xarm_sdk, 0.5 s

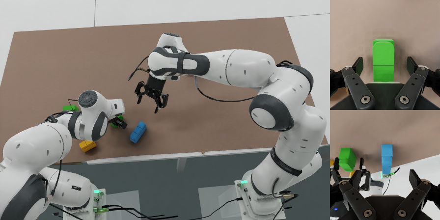R 332 83 111, -51 36 -78, -57 -82 0, 88. L 315 238 17, 13 -10 -99, -58 -82 1, 78. Camera -161 27 1131, 43 -2 -90, -7 -100 -1
right.set_servo_cartesian([332.3, 83.3, 110.7, -179.6, 38.9, -34.8])
right.set_gripper_position(850)
left.set_servo_cartesian([314.7, 238.3, 16.7, 179.5, -9.8, -35.1])
left.set_gripper_position(756)

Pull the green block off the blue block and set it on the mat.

right.set_servo_cartesian([330.2, 79.2, 110.9, -180.0, 38.1, -34.9])
left.set_servo_cartesian([316.0, 239.6, 82.3, 179.9, -10.2, -34.7])
left.set_gripper_position(850)
